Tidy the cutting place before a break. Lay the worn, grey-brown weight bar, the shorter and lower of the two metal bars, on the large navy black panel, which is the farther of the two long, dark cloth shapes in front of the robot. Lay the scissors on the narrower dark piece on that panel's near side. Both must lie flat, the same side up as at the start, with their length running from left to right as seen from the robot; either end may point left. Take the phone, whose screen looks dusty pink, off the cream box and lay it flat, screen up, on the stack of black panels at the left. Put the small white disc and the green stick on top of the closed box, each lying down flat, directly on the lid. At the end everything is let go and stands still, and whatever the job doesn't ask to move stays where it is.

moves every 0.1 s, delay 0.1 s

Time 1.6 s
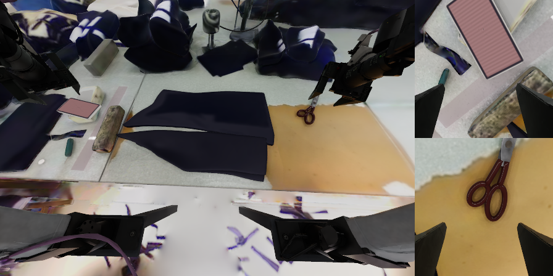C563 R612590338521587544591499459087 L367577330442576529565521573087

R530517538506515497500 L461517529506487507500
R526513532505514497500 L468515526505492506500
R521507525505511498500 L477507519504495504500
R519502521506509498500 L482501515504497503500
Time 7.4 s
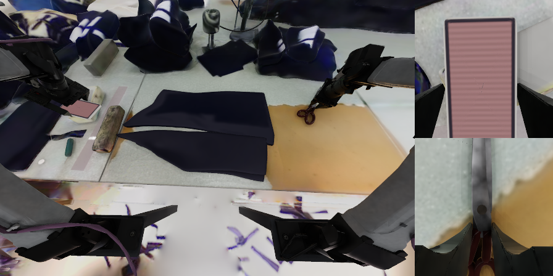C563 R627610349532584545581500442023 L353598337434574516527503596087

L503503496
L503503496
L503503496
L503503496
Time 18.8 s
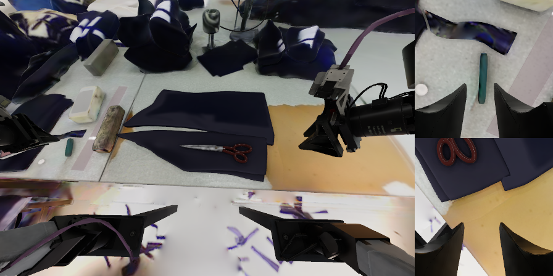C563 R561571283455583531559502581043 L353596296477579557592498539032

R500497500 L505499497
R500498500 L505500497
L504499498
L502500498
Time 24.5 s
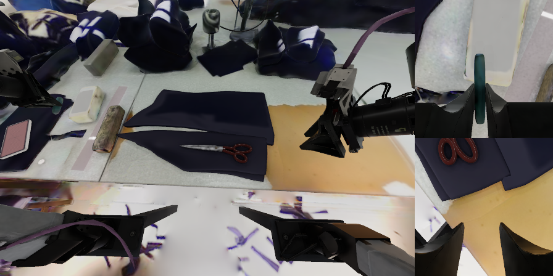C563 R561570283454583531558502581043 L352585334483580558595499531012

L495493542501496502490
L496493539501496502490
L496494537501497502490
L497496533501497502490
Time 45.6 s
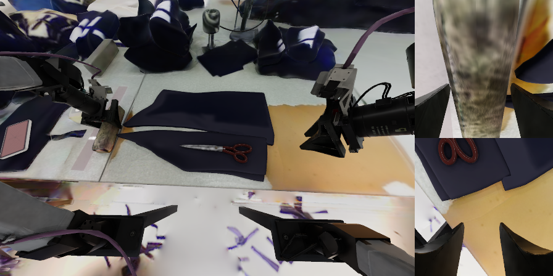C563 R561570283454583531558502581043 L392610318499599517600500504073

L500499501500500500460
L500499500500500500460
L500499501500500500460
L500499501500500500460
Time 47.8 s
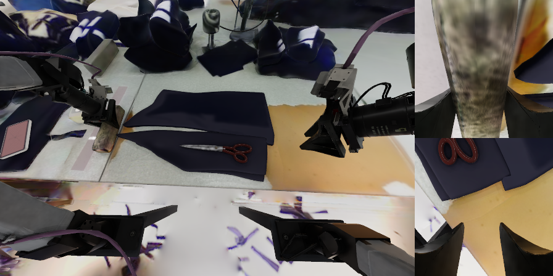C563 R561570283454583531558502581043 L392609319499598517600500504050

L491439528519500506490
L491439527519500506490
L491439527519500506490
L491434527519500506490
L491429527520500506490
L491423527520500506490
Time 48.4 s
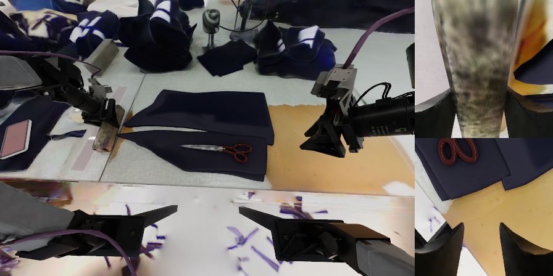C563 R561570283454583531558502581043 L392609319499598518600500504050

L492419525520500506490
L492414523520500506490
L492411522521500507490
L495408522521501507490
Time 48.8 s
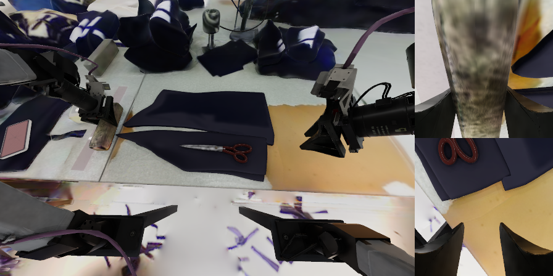C563 R561570283454583531558502581043 L392605320500599517600500504050

L497406522522503507490
L503407524522507507490
L509409524522511507490
L516415524521516507490
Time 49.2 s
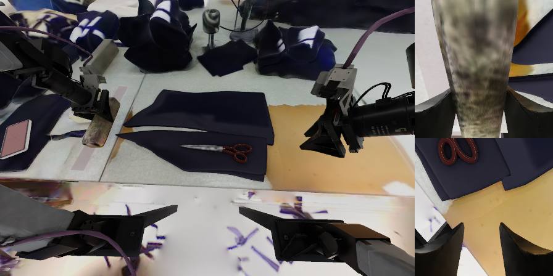C563 R561570283454583531558502581043 L394597321500598517600500499050

L522420524521519506490
L526426524520522506490
L528429524520524505490
L528431523520525505490
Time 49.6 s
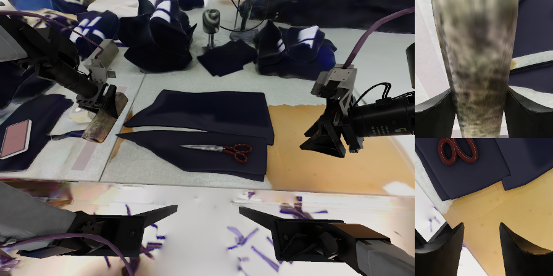C563 R561570283454583531558502581043 L402594323503598517598500481050

L528434523520525505490
L527436522520525505490
L527438521519524504490
L528439520519524503490
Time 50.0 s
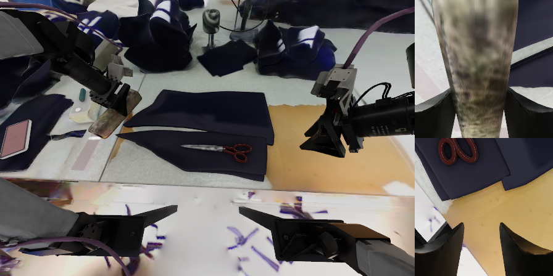C563 R561570283454583531558502581043 L415592326509598517588500453050

L528440520519525503490
L529443520518525503490
L530444519518525502490
L531447519517525502490
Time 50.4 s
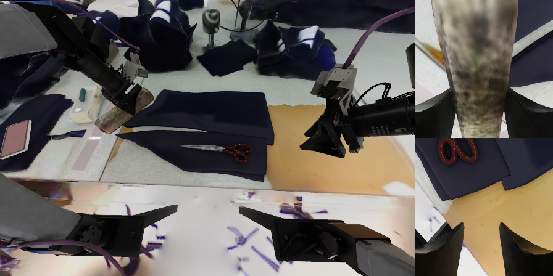C563 R561570283454583531558502581043 L424590326512598516575501434050

L531450518517525501490
L532452517516525501490
L532456516515525501490
L532457515514525501490
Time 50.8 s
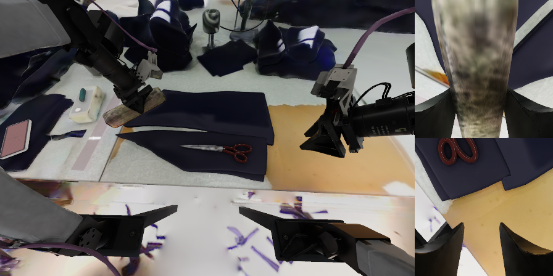C563 R561570283454583531558502581043 L435587327516598514556503417050

L533460515514525500490
L533461514514525500490
L533460513514525500490
L532459512514524499490
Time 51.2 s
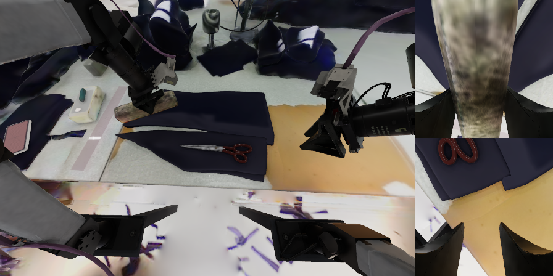C563 R561570283454583531558502581043 L446587326519598509532503405050

L532458511515524499490
L528458512515520498490
L523459512515518498490
L516459513514513497490
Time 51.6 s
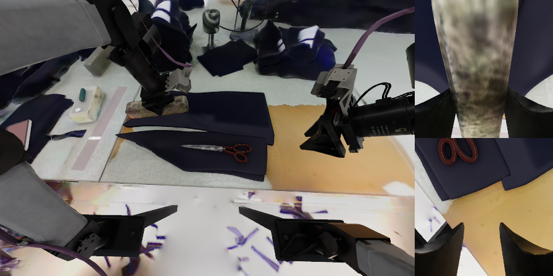C563 R561570283454583531558502581043 L457587324521598504507503400050

L511460514513510498490
L505459515513505498490
L503459516514503497490
L501459516514501497490
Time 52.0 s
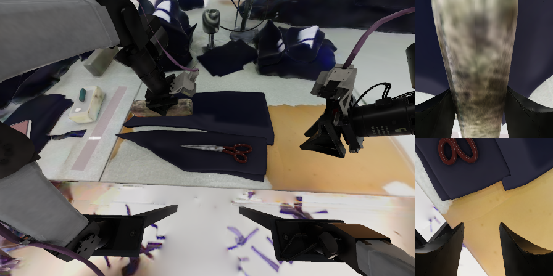C563 R561570283454583531558502581043 L460587323521598502499502400050

L501458516514501497490
L501458516514501497490
L501458516514501497490
L501458516514500497490
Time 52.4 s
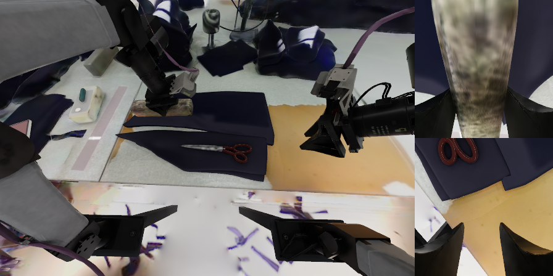C563 R561570283454583531558502581043 L460587323521598502498502400050

L501458516514500497490
L501460517514500497490
L502461518514500497490
L502464521513500498490
L503467524513500498490
L504471528513500498490
L504472529513500499490
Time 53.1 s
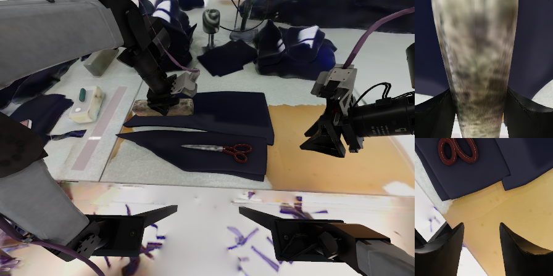C563 R561570283454583531558502581043 L460589325521598501498501400050

L504472531513500499490
L504471532513500499490
L504470531513500499490
L503469529513500499490
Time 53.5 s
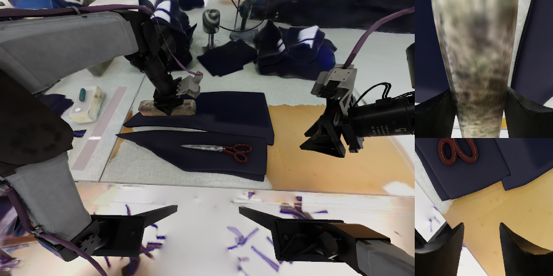C563 R561570283454583531558502581043 L462594330520598500498500400050

L502469526513500499490
L501469525513500499490
L500469524513500499490
L501469524514500499490
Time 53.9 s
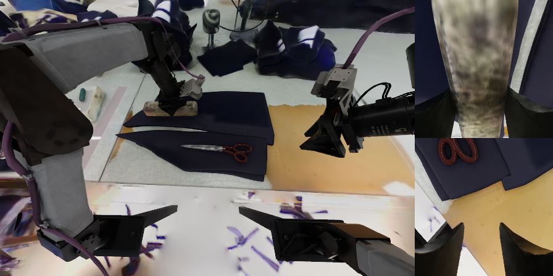C563 R561570283454583531558502581043 L463600332519598498498498400050

L501469524514500498490
L500469522514500498490
L499468519513500498490
L498469516512500499490
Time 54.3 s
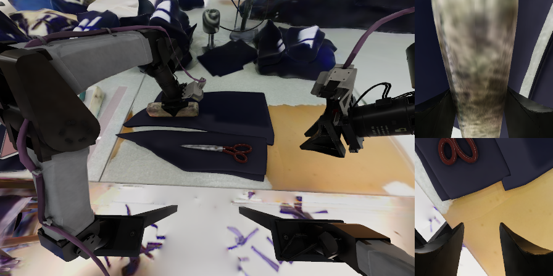C563 R561570283454583531558502581043 L464603336520598501498501400050

L495480509508500501490
L493491504504500502490
L491502499500500504490
L490508496498500504490
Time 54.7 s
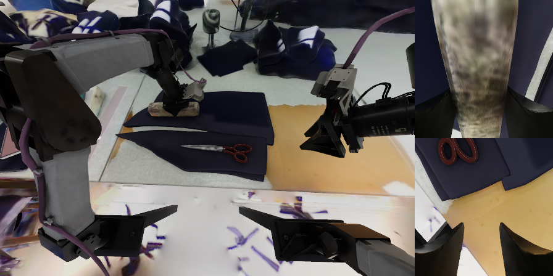C563 R561570283454583531558502581043 L464607336519598500497500400050

L491499498500499503490
L492497498
L492496498
L492496498
L492496498
L492496499
L492496499
L494496498
L495496498
L496496498
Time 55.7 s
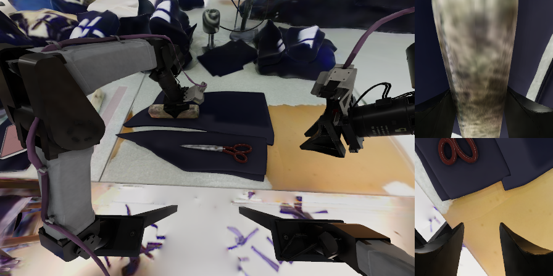C563 R561570283454583531558502581043 L463607336517598500497500400050

L497496499
L497496499
L497495499
L497495499
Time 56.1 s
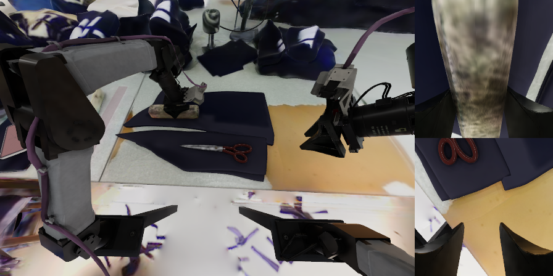C563 R561570283454583531558502581043 L463608335517599500497500400050

L497495500
L498495500
L498495501
L498495501
L498495501501500500525
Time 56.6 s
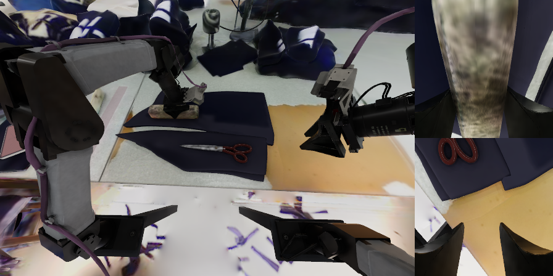C563 R561570283454583531558502581043 L463608335517599499497500400050

L498495501501500500525
L500497501501500500521
L506522500496501499500
L506546495490501501500
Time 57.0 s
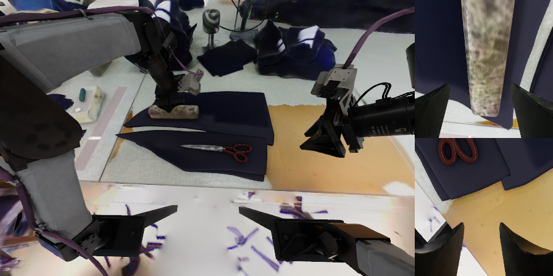C563 R561570283454583531558502581043 L461594337517598510498510401074

L506549493489501501500
L505545494490501501500
L503533493491501501500
L502519494493501500500
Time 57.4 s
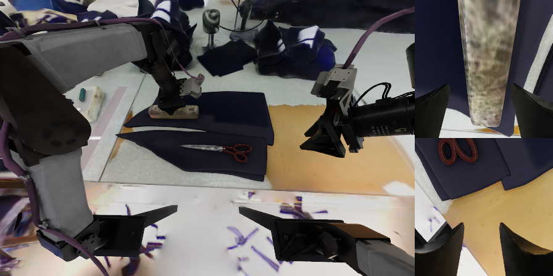C563 R561570283454583531558502581043 L461602337516599504498505400074

L502499496495500500500
L503484499
L504476501
L503476499
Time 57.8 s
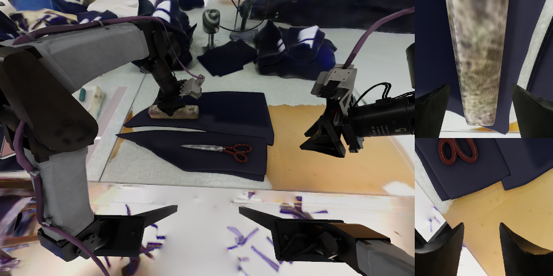C563 R561570283454583531558502581043 L461596335516599501498502400074

L500476492
L498474487
L496473482
L495465480
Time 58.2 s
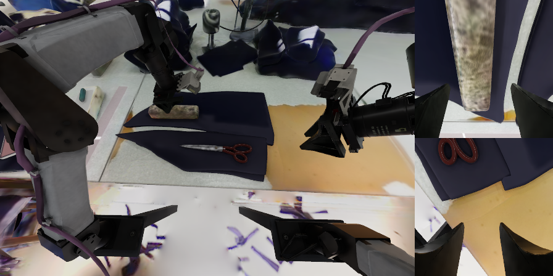C563 R561570283454583531558502581043 L460591332515599498498498400074

L496468481
L497477484
L499490488
L499498490
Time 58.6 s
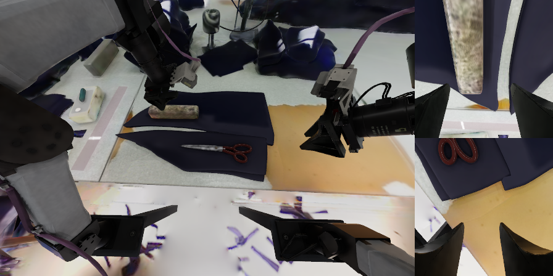C563 R561570283454583531558502581043 L459583329517599502498502400074

L500498492
L500497492
L500497493
L500497493
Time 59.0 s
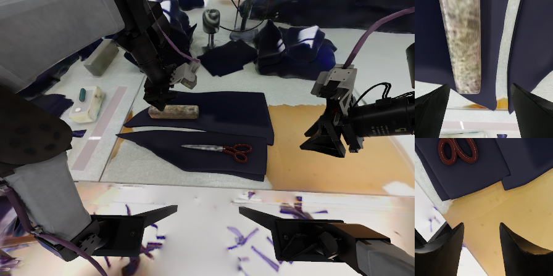C563 R561570283454583531558502581043 L459583328516599501498501400074

L501496494
L501496496
L502497498
L502499499
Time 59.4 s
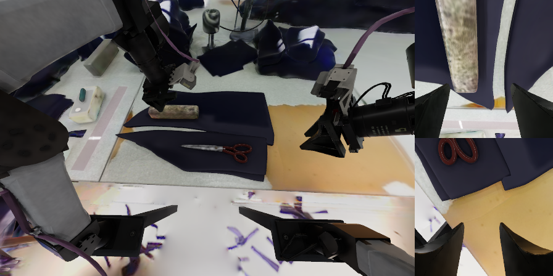C563 R561570283454583531558502581043 L459582327516599500498501400074

L502501499
hold
hold
hold
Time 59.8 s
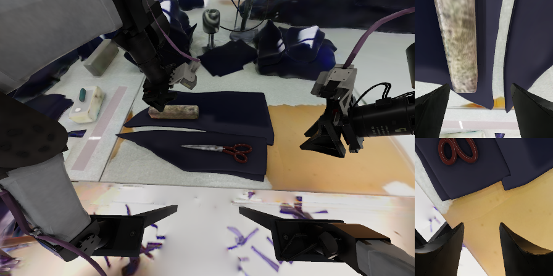C563 R561570283454583531558502581043 L459582327516599500498500400074

hold
hold
hold
hold
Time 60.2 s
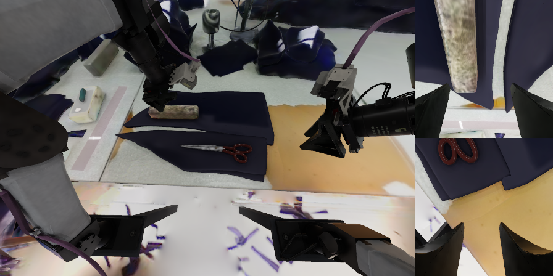C563 R561570283454583531558502581043 L459582327516599500498500400074

hold
hold
hold
hold
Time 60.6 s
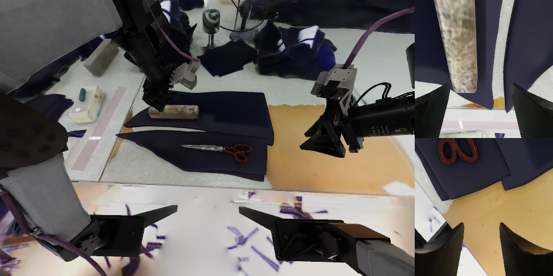C563 R561570283454583531558502581043 L459582327516599500498500400074

hold
hold
hold
hold
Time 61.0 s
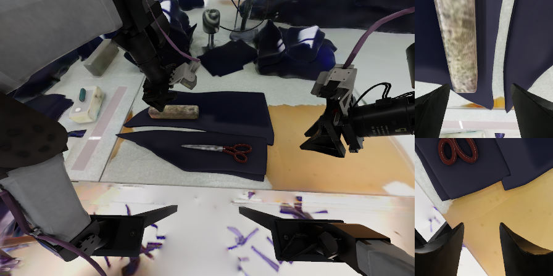C563 R561570283454583531558502581043 L459582327516599500498500400074

done
